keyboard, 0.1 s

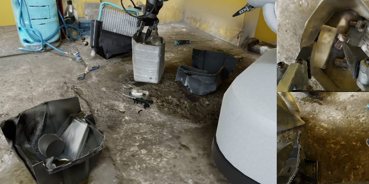R 449 241 1178, -69 60 40, 51 2 86, 101. L 16 330 1089, -27 91 33, 87 8 49, 39. Camera 527, 0 48 87, 100 0 0

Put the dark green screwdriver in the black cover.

L> a1 z2
